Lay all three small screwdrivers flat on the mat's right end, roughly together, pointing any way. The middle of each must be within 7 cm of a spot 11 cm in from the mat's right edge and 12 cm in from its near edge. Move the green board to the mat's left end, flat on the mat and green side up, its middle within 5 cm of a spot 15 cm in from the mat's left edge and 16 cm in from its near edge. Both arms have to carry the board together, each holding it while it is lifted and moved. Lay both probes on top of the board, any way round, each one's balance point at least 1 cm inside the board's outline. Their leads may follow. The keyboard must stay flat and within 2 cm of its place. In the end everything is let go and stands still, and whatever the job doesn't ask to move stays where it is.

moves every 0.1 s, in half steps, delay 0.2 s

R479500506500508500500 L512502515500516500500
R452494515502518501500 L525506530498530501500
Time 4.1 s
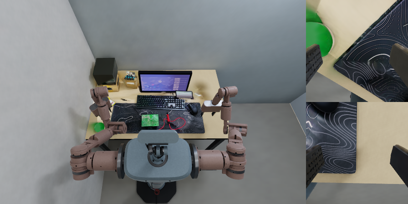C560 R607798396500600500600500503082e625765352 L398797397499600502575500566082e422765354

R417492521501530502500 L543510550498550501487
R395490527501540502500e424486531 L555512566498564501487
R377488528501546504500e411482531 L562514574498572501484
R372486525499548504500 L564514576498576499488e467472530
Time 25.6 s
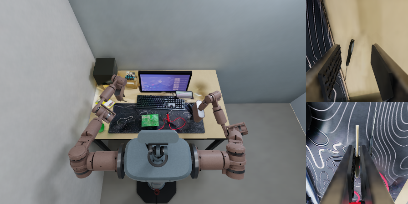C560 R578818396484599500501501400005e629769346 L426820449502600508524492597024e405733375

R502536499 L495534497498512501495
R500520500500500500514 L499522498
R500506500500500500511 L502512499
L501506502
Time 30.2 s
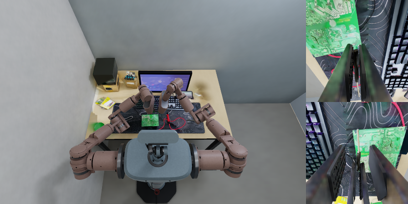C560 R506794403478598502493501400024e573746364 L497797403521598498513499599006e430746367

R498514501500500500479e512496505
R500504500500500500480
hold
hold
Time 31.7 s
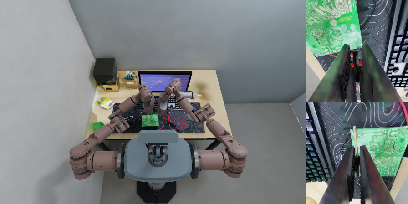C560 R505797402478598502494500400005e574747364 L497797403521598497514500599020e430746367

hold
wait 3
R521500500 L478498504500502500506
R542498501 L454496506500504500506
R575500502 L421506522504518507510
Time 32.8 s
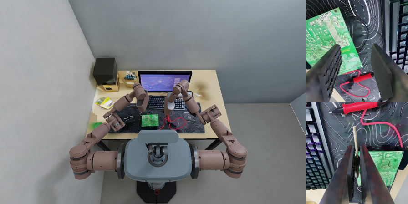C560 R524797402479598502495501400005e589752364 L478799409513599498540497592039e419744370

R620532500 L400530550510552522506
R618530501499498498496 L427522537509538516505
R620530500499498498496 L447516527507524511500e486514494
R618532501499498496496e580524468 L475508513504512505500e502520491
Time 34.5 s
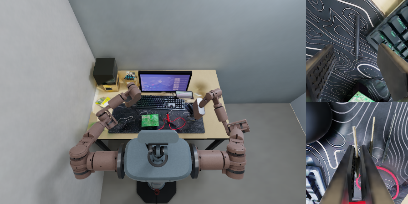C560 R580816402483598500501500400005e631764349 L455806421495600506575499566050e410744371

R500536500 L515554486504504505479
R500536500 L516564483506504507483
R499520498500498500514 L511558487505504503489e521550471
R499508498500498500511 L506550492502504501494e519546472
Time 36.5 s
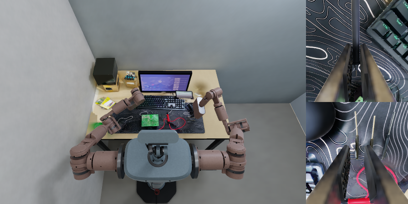C560 R580814402483598500501501400016e631763351 L458810418491599511578500563008e415752367

hold
hold
R480494487504486499500 L511498480498510499493
R460488476510470497500 L525498462497522497493
R433478458515450494500 L536498442496532495493
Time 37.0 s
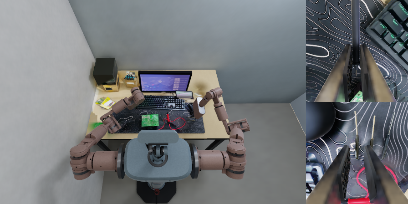C560 R578813402482598501504502400016e630763351 L459808417492599511579499561008e415752367

R415470447519436493500 L543498430496540495493
R401466440521426492500 L546498425496542493493
R396466437523422492500 L545498423496542493493
R392468440527420493500 L544498426496542493493e518532476
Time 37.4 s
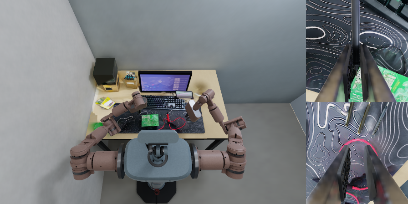C560 R562808391485599506547512412016e623762354 L468807404500600510593497537008e415756364

R393472444529418492500 L546498425496542493493e526532474
R399482455533418491514 L540508433496534495493
R406492466535420492514 L537514444496530495493
R413502478541418491519 L520522468497518497493
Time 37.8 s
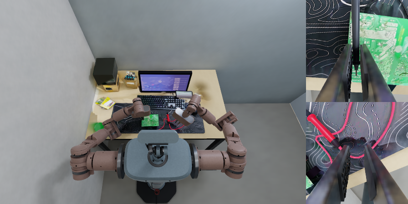C560 R540803380484597517588521458025e614756361 L477807389506600506599494509008e417761360

R422508488543420490514 L508526490e508524477
R424514494543422490522 L500518500500500500514e513520480
R424518496545422492518 L498508501500498500512
R428522495542428495521e477464515 L501500502500500500505
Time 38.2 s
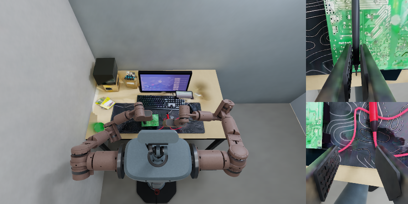C560 R520806377473589536594517528058e609740370 L479812384508600504600492500017e418765357

R435520497538434496515
R454516498528450496512 L498478507500492500505
R469512500520466497507 L494456514498484501505
R486506502510484497500 L489472536497458503525
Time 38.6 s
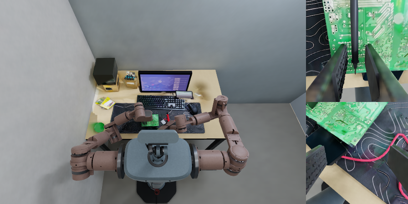C560 R509809375459581541575504566080e605735372 L479811384507600504600493503022e420765357

R496502499 L486496556495432505523e530488502
L485506560493426506530
Re494476508 L485510558493426504523
Re494472510 L489506549495442504520
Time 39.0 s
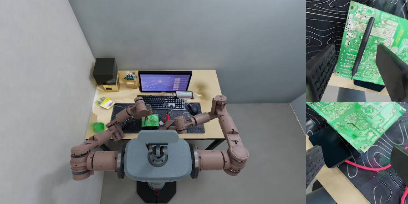C560 R507809376457580542570500571082e605734373 L476808393503600502590497544062e424762358

L489506536497456503512e496472522
L495502520498478501500e488480518
L494498508
hold
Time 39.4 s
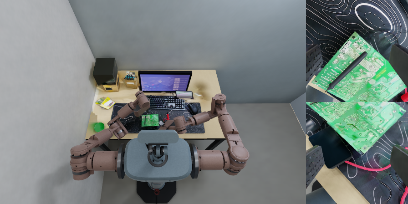C560 R507809376457580542570500571082e604732374 L475809401501600500571499571081e427758360

hold
hold
hold
hold
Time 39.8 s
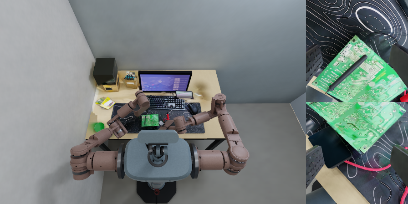C560 R507809376457580542570500571082e604732374 L474809401501600500571499571081e426758361

hold
R496510509 L500520500500496500500
R491520521501498502500 L498540501500494500500
R488524524 L498546499500496500495
R487526522 L499542498500498500495e478506502
R488524518499500498495e488498501 L499524498e478494510
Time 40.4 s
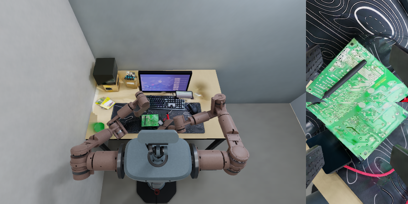C560 R505813380456579542569501572082e603732374 L475816401502600500569499573078e424759360

R487520514500500500495e486496502 L496508499
R491510507500498500493 L498500501501500502495
R498502501500498500493 L500500500500500500495
R500500500500500500493 L500500500500500500493
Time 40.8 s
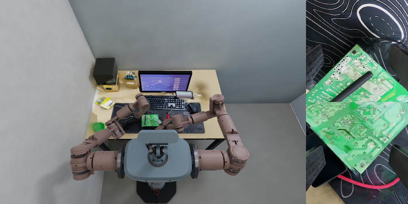C560 R503816382456580541569501572076e603733373 L474818401501600500569499573075e422760360

R500502500500500500493 L500500500500500500493
R500500500500500500493 L500500500500500500493
R501500502500500500493 L500502500500500500493
R500500500500500500493 L500500500500500500493
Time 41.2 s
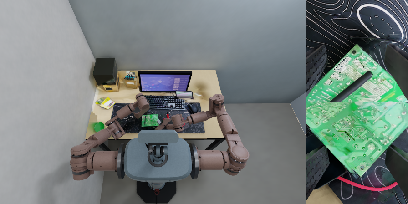C560 R503816382456580541569500572067e602733373 L474818401501600500569499573067e422760360

R500500500500500500493 L500500500500500500493
R500500500500500500493 L500500500500500500493
R500500500500500500493 L500500500500500500493
R500500500500500500493 L500500500500500500493
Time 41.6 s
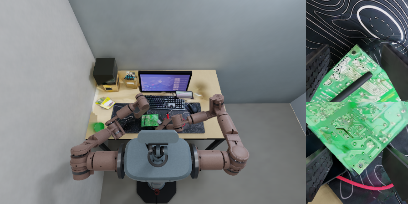C560 R503817382456580541569500572059e602733373 L474818401501600500569499573058e422760360

R500500500500500500493 L500500500500500500493
R500500500500500500493 L500500500500500500493
R500500500500500500493 L500500500500500500493
R500500500500500500493 L502500499500500500493
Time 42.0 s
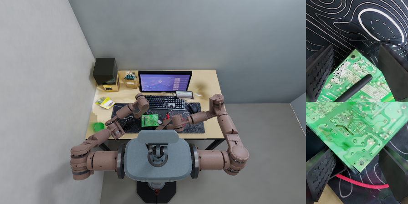C560 R504817381457580541569500572051e603733373 L473818402500600500568500573051e422760360

R500500500500500500493 L500500500500500500493
R500500500500500500493 L500500500500500500493
R498500501502500499493 L502500499500500500493
R500500500502500499493 L502500499500500500493
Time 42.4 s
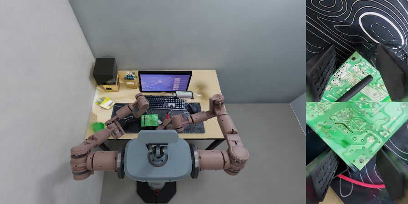C560 R504817381457580541569500572044e602733373 L472818402500600500568500573046e422759361

R500500500500500500493 L502500499500500500495
R501500502500500500493 L502500499500500500495
R500500500500500500493 L502500499500500500507
R500500500500500500493
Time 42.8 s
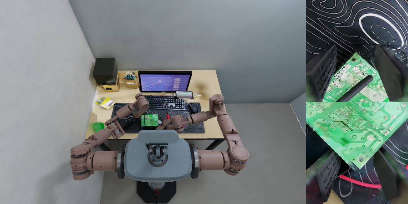C560 R504817381457580541569500572038e602733373 L472818402499600501568500573044e422759361

R498500501500500500493
R498500501500500500493
R500500500500500500493
R501500502502500499493
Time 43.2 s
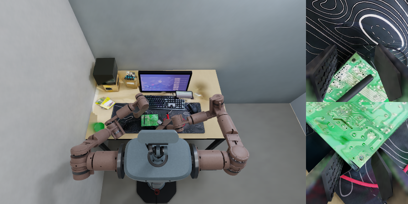C560 R504817381457580541569500572032e602733373 L472818402499600501568500573043e422759361

R501498502502500499493
R500500500500498500493
R500500500500498500507
R501500502500500500507
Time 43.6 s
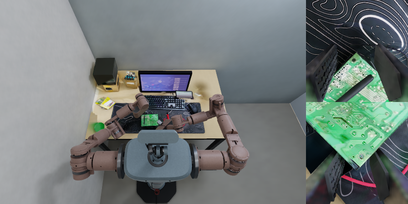C560 R504817381457580541569500572029e602733373 L472818403499600501568500573043e422759361

hold
hold
hold
hold
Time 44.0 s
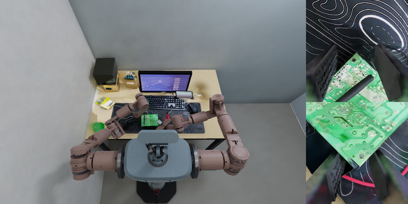C560 R504817381457580541569501572029e603732374 L472818403499600501568500573043e422759361

R497480503 L500480500
R495460504 L498460501
R470454512502498499500 L472458506499498498500
R447460519502496499500 L449462510499496498500e453486517
R423476523501492502500 L423480513500492500500e433494512
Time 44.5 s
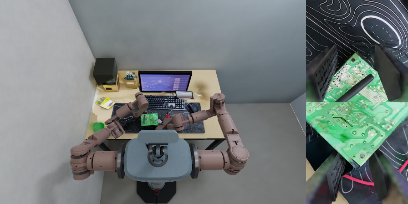C560 R502812382458581540569500573028e600729374 L470812403499600501568500574043e419758362

R410490527501490502500 L407494515500490500500
R407496525501490502500 L404500514500490500507
R407496524499490502500e440524485 L404502514498488501500
R407496524499490502500e439532482 L404502514498488501500
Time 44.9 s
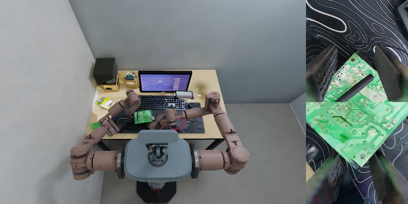C560 R486810388455581538563499578028e590728374 L452809406500600501562500578043e407757363

R408500521499492502500 L406502513500490500500
R408502521499494502500 L409506515500490500500
R412506520499492502500 L413510514500490500500e452512482
R436522516e450540470 L439526513e472516481
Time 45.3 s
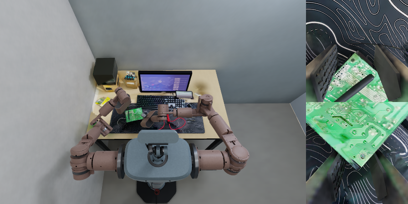C560 R466810394452581534556499583028e577733370 L430810409499600501555500584043e393759361

R460538511e467552470 L465544510
R480540503 L487542504
R491534496 L496532499
R495518495 L501518498
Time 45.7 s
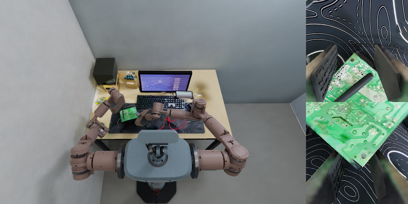C560 R460817397451581533555500583027e570738366 L424816411499600501553500585042e389761358

R497504497 L502506499
R497498497500500500535 L502502499500500500528
R498500499500500500535e499510496 L503502497500500500528
R498500499500500500514e499510496 L499500498498500501510
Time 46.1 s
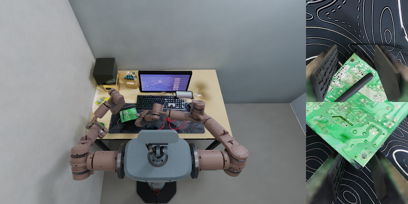C560 R459819397451580533556500583049e569740365 L425818411500600500554499584059e388762357

hold
hold
hold
R514482490 L496484501
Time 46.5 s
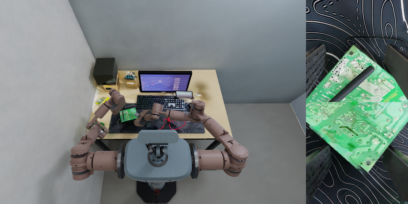C560 R458817397450580533555500583062e570740365 L425819411501600500554500584069e389762358

R528464482 L492468502
R562456483499510498500 L488452503
R592452489499520498500 L487442504
R613476504499532498495e569520510 L489450505
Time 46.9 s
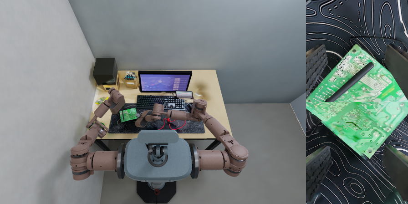C560 R464812393451580534558502581062e575739367 L424813410500600499555501584069e389760359

R628500519499544496495e564540499 L493460504
R634514519496550495493 L496480501e507498502
R632514520496550495495 L498494501e508504498
R632514520497550497494
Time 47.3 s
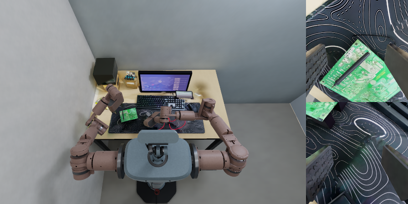C560 R489810395465582545580501560056e588741369 L422805411500600499554500584069e388757361

R632512520497550497495e549530491
R625512517496546495494e546530487
R614514514495544497495
R589510513498534499500
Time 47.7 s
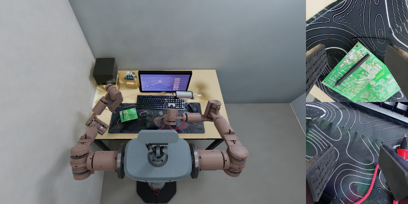C560 R519812399488584553597500524049e598746368 L422805411500600500554500584069e389757361

R563506510497524497500
R530502504498512499500
R509500502
hold
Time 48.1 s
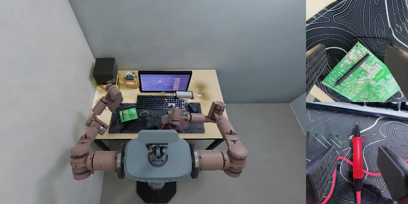C560 R530813400497585553600498509048e602748367 L422805411500600500554500584069e389757361

hold
hold
R497510513504498501489
R494520524507494502489
R494530522505496503491
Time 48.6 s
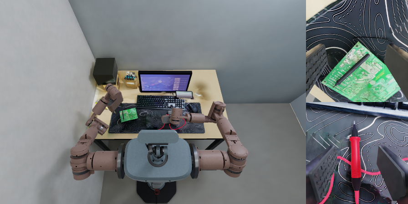C560 R529813401495584554600500510042e602748367 L422805411500600500554500584069e389757361

R497538518502498501494
R498536507
R501530502
R502516499500500500466
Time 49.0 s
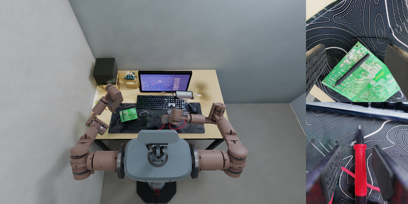C560 R528820405492583555599501512035e604751365 L422805411500600500554500584069e389757361

R502506499500500500466
R500500500500500500484
R500500500500500500484
R500500500502500499484
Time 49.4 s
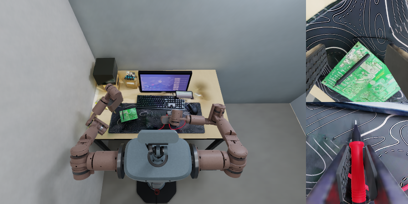C560 R528822405492583555599501512017e604752365 L422805411500600500554500584069e389757361

hold
hold
R498482501
R498462501
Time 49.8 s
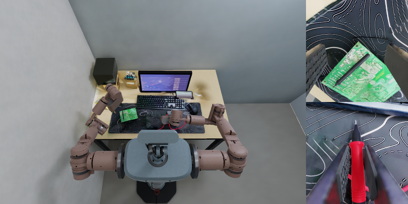C560 R528822405492583556599501512017e604752365 L422805411500600500554500584069e389757361

R496456501
R494458502
R496476501
R501492502e500488506
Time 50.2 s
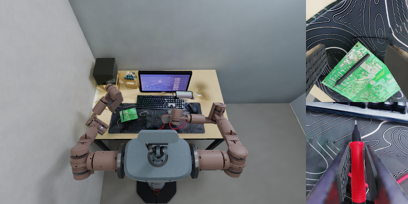C560 R528816404494583556599500511017e604749366 L422805411500600500554500584069e389757361

Re502490506
hold
hold
hold
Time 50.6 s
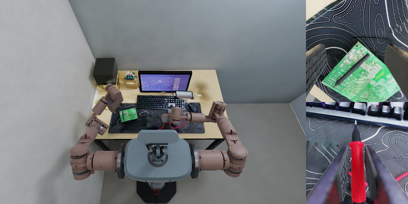C560 R528814405493583556599500512017e603747367 L422805411500600500554500584069e389757361

hold
R479494498499492504490
R457486493499484511490
R428476489499476519490
R409470488500470523490
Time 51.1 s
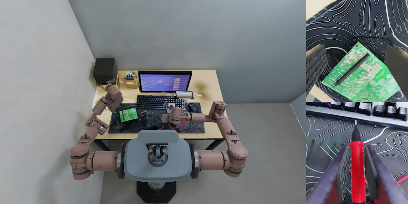C560 R523813403487583555598504518017e604747368 L422805411500600500554500584069e389757361

R395466487501466525490
R389468489499466525490
R388472493498468521490
R390478499497470519490
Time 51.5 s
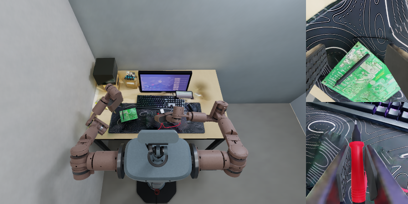C560 R502807400460578548589520541017e604746368 L422805411500600500554500584069e389757361

R391486503496474516490
R391492509495476514490e444512493
R392496513495478512490e433512489
R394500515492482510490
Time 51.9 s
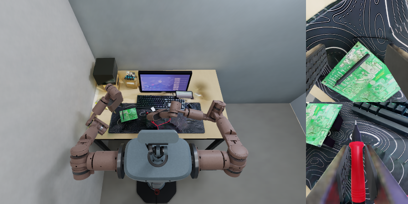C560 R480803403443573537575529559017e596746368 L422805411500600500554500584069e389757361

R399504517491484507490
R394500515491482507490
R400504513494484508490
R406504511494486508490e395494465
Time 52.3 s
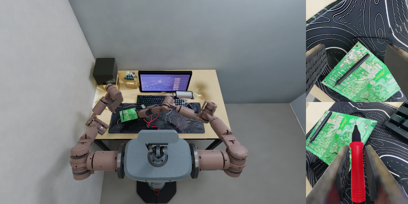C560 R459805406435572524564536568017e580746365 L422805411500600500554500584069e389757361

R437516505493492504490
R461526494493500504490
R484516496499500502508
R495504497
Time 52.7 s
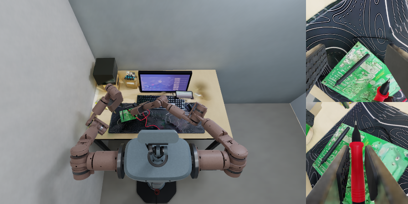C560 R445808408431570517558540571017e565745361 L422805411500600500554500584069e389757361

R500496500500500500514
R500496500500500500511
R516482498
R529468494
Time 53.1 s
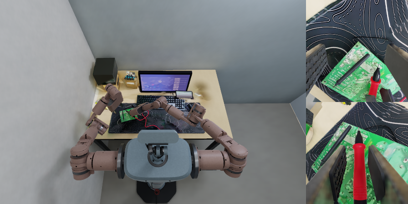C560 R444808408430570517558540571030e565746360 L422805411500600500554500584069e389757361

R546456494501500498517
R554448491501500498517
R546454496502498499520
R539464498502498499515
